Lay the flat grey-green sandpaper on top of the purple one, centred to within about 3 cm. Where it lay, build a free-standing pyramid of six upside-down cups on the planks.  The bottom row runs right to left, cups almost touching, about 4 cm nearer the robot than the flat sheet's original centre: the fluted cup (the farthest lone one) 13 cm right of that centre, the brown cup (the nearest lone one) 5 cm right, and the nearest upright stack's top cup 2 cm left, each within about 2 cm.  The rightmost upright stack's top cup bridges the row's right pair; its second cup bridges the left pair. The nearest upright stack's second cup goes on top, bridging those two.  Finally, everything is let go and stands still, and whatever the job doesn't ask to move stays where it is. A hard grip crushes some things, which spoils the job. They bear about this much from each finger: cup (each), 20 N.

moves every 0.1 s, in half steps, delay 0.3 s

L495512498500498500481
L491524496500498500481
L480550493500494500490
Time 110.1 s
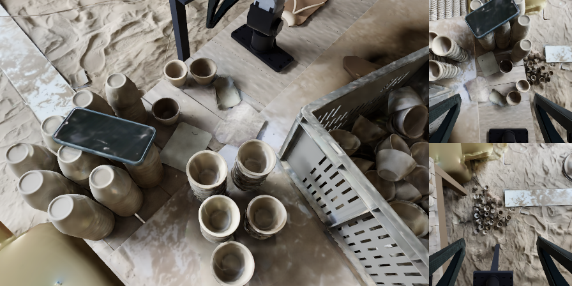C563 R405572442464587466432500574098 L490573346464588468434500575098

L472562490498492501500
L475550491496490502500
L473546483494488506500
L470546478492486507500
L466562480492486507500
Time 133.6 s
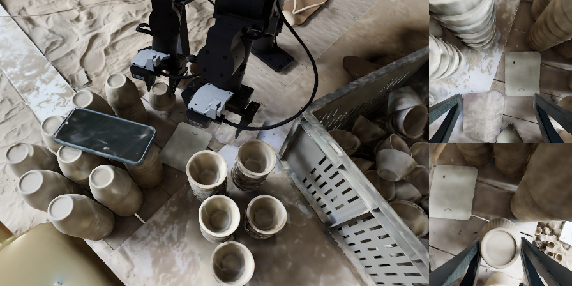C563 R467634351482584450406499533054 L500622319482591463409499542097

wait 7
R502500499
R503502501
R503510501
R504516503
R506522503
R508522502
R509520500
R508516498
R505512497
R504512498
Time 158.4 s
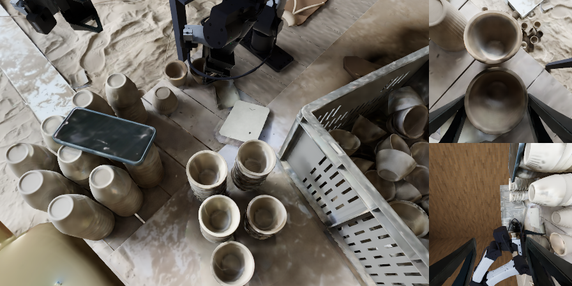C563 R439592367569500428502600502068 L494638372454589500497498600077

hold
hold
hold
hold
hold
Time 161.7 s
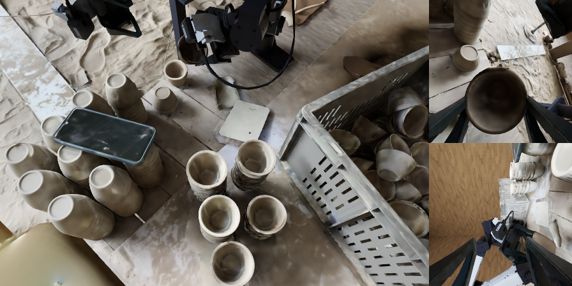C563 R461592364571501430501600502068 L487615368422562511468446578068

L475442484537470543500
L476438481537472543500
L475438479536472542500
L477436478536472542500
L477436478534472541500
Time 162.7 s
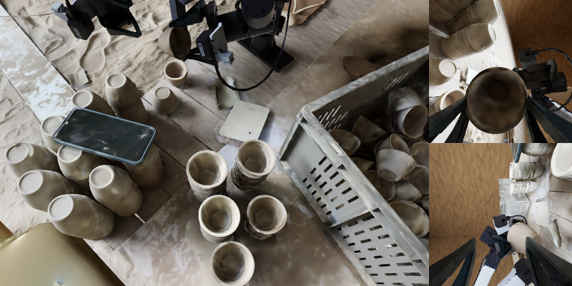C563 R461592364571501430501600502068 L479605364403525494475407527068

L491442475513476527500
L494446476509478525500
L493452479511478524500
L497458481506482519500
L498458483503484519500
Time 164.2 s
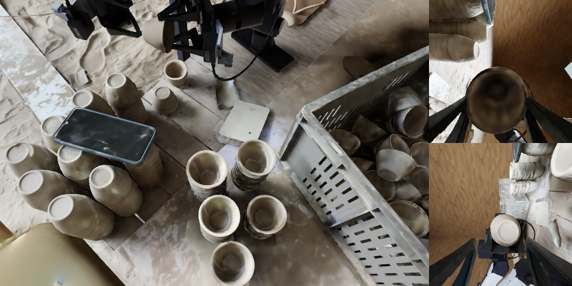C563 R461592364571501430501600502068 L475595359404505473497400494068

L500492500
hold
hold
hold
hold
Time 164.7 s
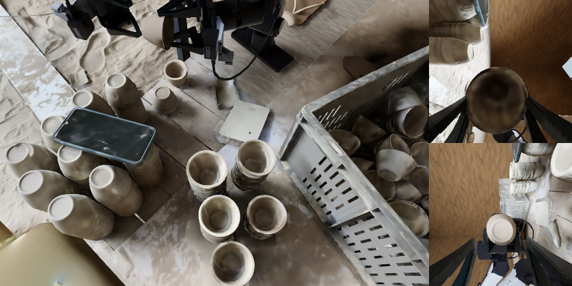C563 R461592364571501430501600502068 L475592358404502472499400498068

R507500496500498500495
R511500492500498500495
R524502485
R533502477
R529502478
R522502477
R514498476
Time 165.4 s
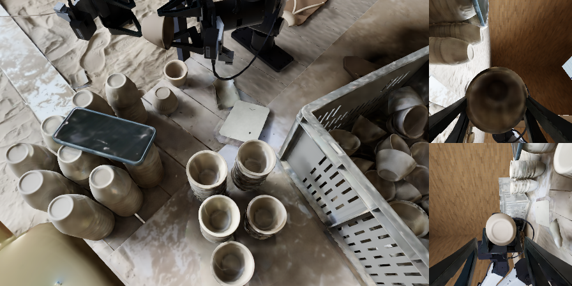C563 R463592363572501431501600502064 L475592358404501472499400498068

R514498476
R517496477
R511496478
R510494481
R510494481
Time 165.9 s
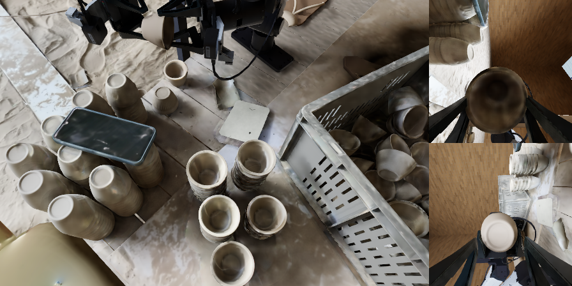C563 R468593361573501432501600503064 L475592358404501472499400498068

R513494482
R511494483
R505494484
R501494486497502499495
R500494487497502499495
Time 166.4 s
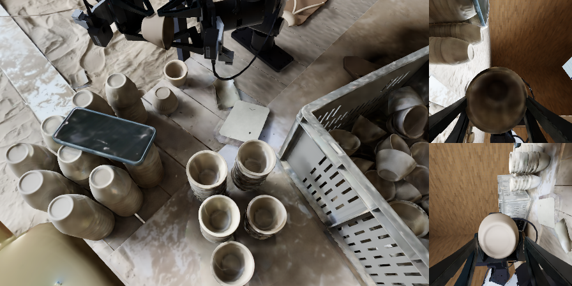C563 R471593360573502431501600503064 L475593358404502472499400497068

R500494487
R500492487
R500490488
R501490493
R501492497498502501495
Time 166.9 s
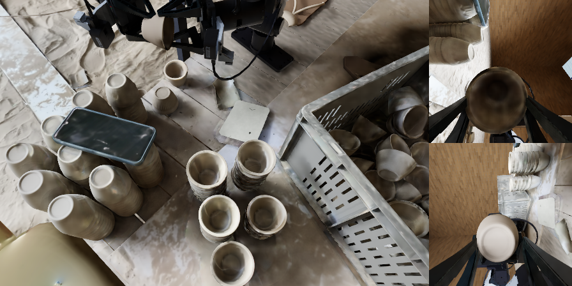C563 R471593359572502431501600504060 L475593358404502472499400497068

R499498498498500501495
hold
hold
hold
hold
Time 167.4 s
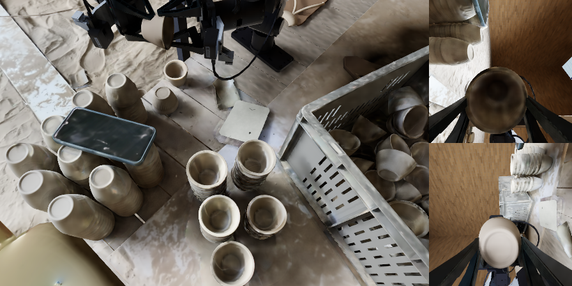C563 R471592358572501430501600502056 L475592358404502472499400497068

R501500502500500500495
R501500502500500500495
hold
hold
hold
R501500502500500500507
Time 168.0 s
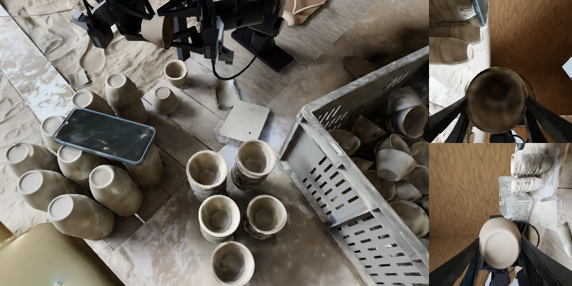C563 R471592358572501430501600502054 L475592358404502472499400498068

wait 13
L500502500500500500516
L500502500500500500516
L500502500500500500510
hold
hold
R499496498
R496496500 L510504497
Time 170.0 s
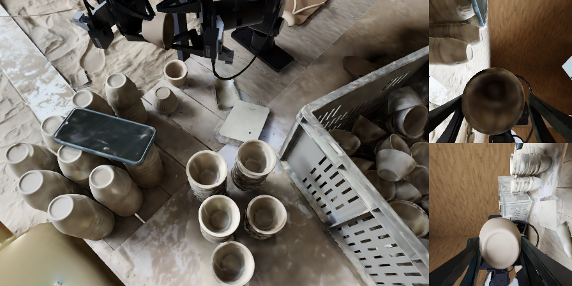C563 R471593358572501430501600503054 L475592358404501472499400498083

R494496501 L519504497
R488496500498498505500 L534502491500502496500
R486498499498498508500 L543504488498506492500
R489498492496494518500 L549504480495512482500
R489494488495492528500 L547498477489520476500
R494490481493488538500 L538496473485528467500
R499498482494486547500 L530506472485532460500
R506506485495482550500 L527514474485534456500
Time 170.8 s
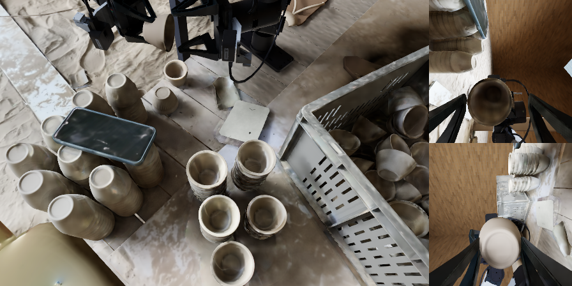C563 R472593358573504432497600502054 L483590352405503469496400502083

R511520487499482553500 L530518479485534456500
R514538488502482554500 L534524486487532455500
R518560488506482553500 L534522491487532455500
R518582488508482553500 L536518492486532453500
R515586490509482554500 L536518492486530453500
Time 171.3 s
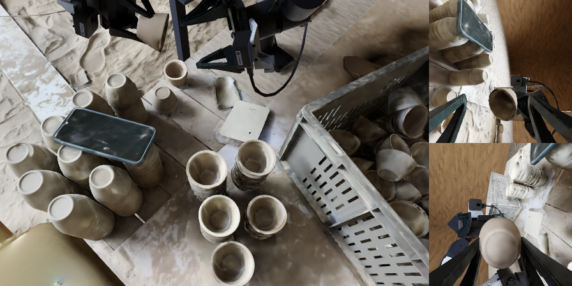C563 R471587352574519435467594491054 L490585338405524478472406518083

R512584489506482553500 L540518490488528452500
R509576488503482555500 L540520485488526452500
R509574488503482555500 L542526482490526453500
R509572488503482555500 L543532479490524453500
R508570486501482556500 L546540475492524452500
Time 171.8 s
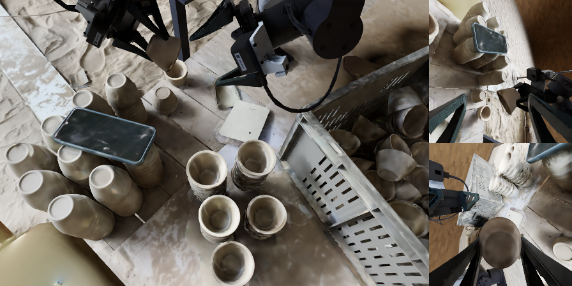C563 R475596347570543442439578484054 L497584327413547486451423540083

R507572487501482556500 L545542473492524452500
R504570486500484555500 L546544471489522451500
R503568485500484555500 L545544469489522451500
R502568483500484555500 L545544469489522451500
R501566481501484556500 L546542463489522451500
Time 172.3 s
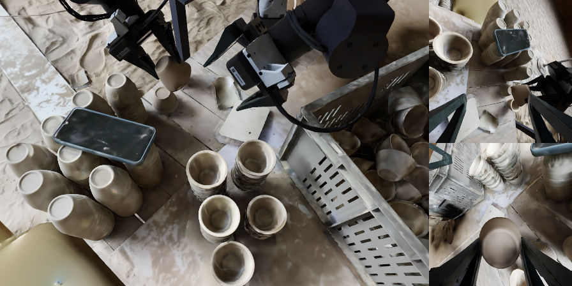C563 R478605343557563447419552474054 L504586316429569486438448558083

R501566481500484555500 L542544464489524451500
R499566482502484554500 L542546464491524450500
R497570486503488546500 L539544467493522454500
R494572489503490539500 L536540474494520460500
R491558496504494528500 L527532490500514470500
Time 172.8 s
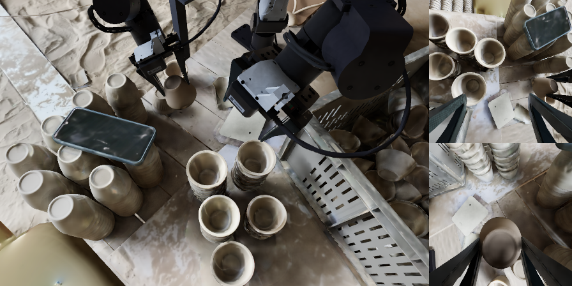C563 R481615338539577449410521463054 L513591304450584480434478572083

R489554497503496519500 L519526497502512478500
R490556499504498511500 L512520500503508485500
R494560501506498506500 L505520502505508488500
R498558501506498503500 L504520503507506492500
R500550500506498503500 L500520504508506493500
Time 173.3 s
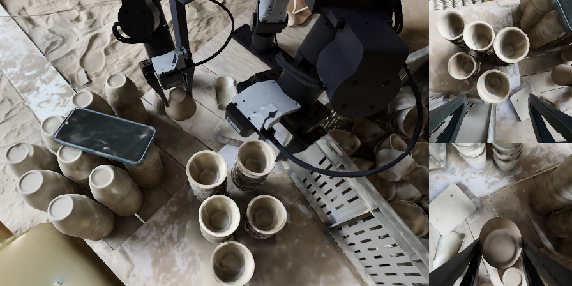C563 R481622336526582449410502457054 L518595298466591477438497578083

R501546502505498502500 L499518507510504497500
R502546504507500501500 L497516511511504499500
R503548505507500501500 L496516514511502499500
R502544504507500501500 L497516515511502499500
R503542505506500499500 L495518516511502499500
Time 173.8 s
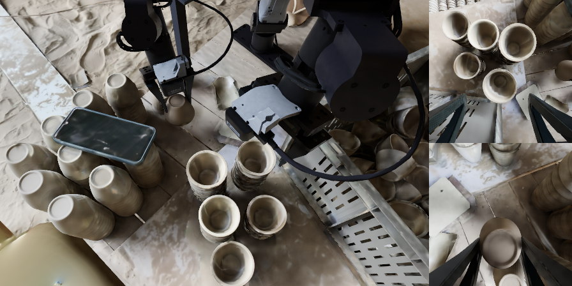C563 R480626336524583449410499457054 L519596296470592475440501580083

R503540505508500498500 L495516516512502500500
R501538506508500498500 L498516513512502500500
R503532505508498498500 L500512512507500501500
R501530506508500498500 L499504507
R501532506509500500500 L499496503
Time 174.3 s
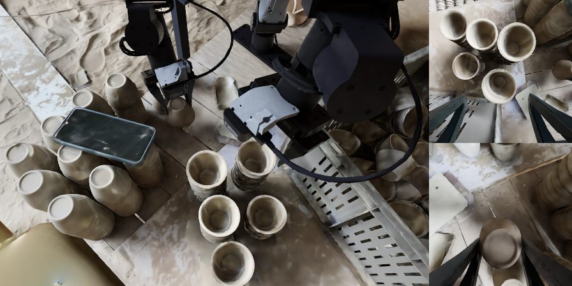C563 R480629336523583449410499457054 L519597297470593478440500580083

R501532506509500500500 L499496503
R501528506508500498500 L499496503
R501516506 L499496503
R502502504 L499494503
R502498504 L500490500
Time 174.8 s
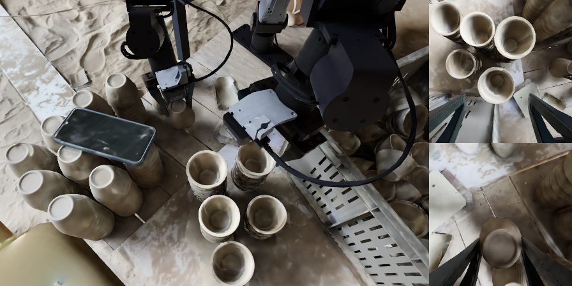C563 R480632336523584450410499457054 L519598297470593480441498580083

R502498504 L499488498
R502498504 L499488498
R501496502 L499490498
L499494498
hold
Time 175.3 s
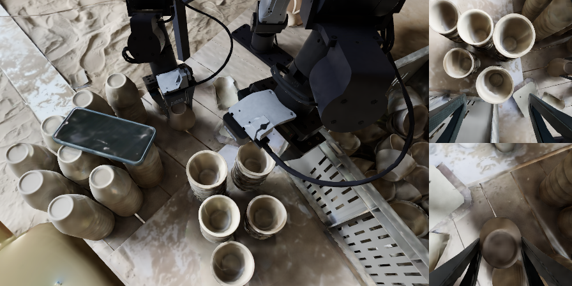C563 R480633336523584451410500457054 L519599298470594481441497580083

R499496498
R499496498
R499494498
R499496498
R499496498
R499496498
R499496498
R499496498
R501496497
R501496497
R501496497
R499498498 L501506497
R499502498 L501512497
R499508498 L500524496
R501516497 L500536496
R500522500 L499538494
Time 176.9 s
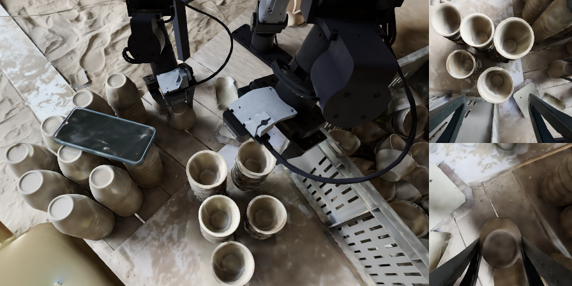C563 R481634337524585452410501457054 L519598298470593479441499580083

R501528502 L498532492
R500530504 L498524492
R499526503 L499516494
R499526503 L498512496
R499526503 L497512499
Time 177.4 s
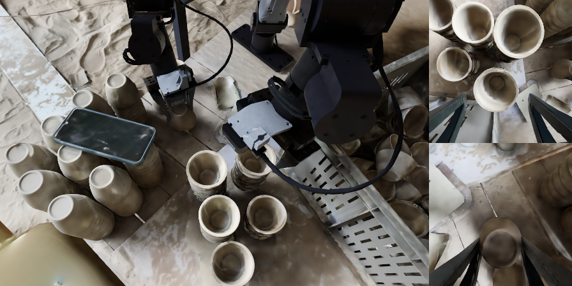C563 R481634336524584451410501457054 L519605297470593481441497580083

R500528504 L498516501
R500528504 L498512501
R500526504 L497510499
R500524504 L497508499
R500524504 L496506502
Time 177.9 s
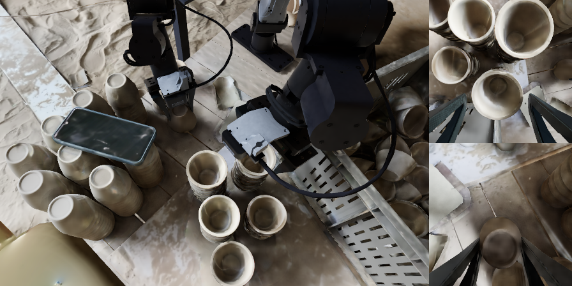C563 R481635336524583450410500457054 L519608296470593480441498580083

R500524504 L497504504
R500524504 L497502504
R500520504 L497502504
R499514503 L498502505
R498506501 L498502505
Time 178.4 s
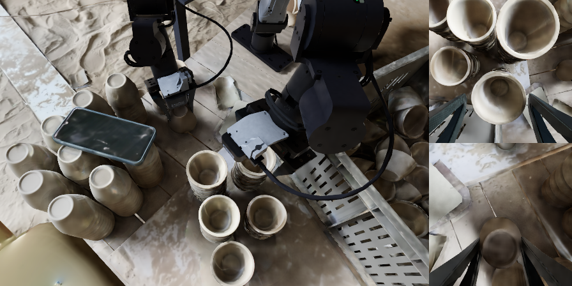C563 R481636336524583450410500457054 L519609296470593479441498580083

hold
hold
hold
hold
hold
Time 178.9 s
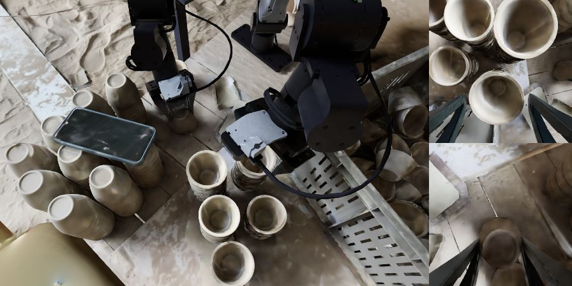C563 R481639337524584452410501457054 L518609296470593480441498580083

R500500500 L500502500
R500502500 L500504500
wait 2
R500502500501498502514 L499500498500500500495
R501502502501498502512 L501500497500500500495
R501502502501500502507 L500500500500500500494
L502500499500500500494
L502500499500500500494
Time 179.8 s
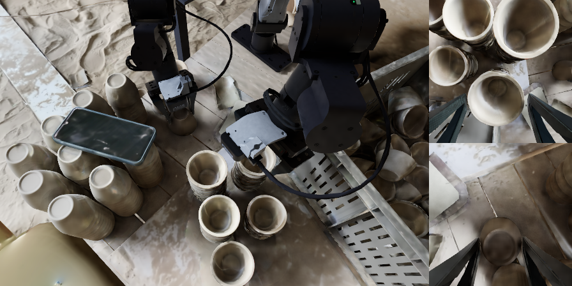C563 R481639337524584452410501457062 L518610297470593480440498580081

L502500499500500500494
L500500500500500500494
L502500499500500500494
hold
hold
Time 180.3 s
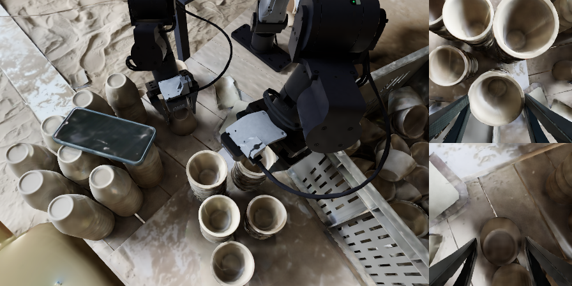C563 R481639337524584452410501457066 L518610297470593480440498580070

hold
hold
L500500500500500500495
L500500500500500500507
hold
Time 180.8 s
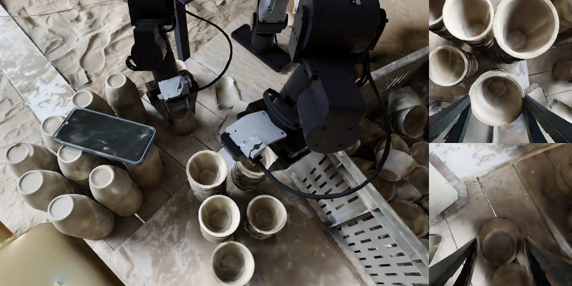C563 R480639337524584451410500457066 L518610297470593480440498580068

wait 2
R497494504
R497486506
R495468512 L500492500
R492448515498500496500 L500482500
R490428524497502490500 L500462500
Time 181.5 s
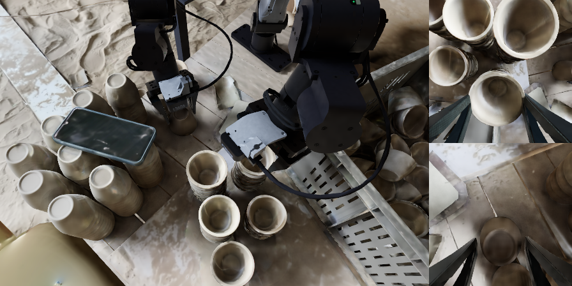C563 R481639337523585452410501457066 L518610297470593480440498580068

R489406531495506482500 L501442497
R495396537493510470500 L496434505504500503500
R493398538491516459500 L492440514510498506500
R495410541494520451500 L482468535522494515500
R499418539494522447500 L473488551530490525500
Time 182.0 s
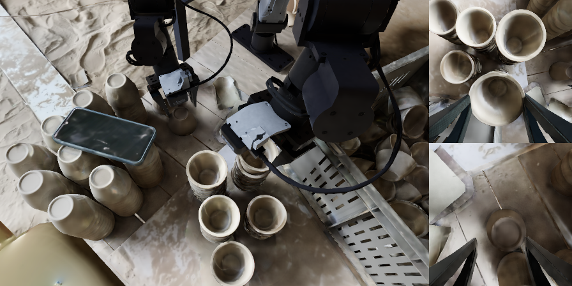C563 R481636341526586455410505457066 L518602296469592477440501580068

R502418533492522443500 L460506565537486535500
R503412526488524440500 L452506571536484542500
R497406515486524441500 L446504577535482547500
R490404510485524440500 L445490578531480549500
R483404502485522440500 L444480574527478549500
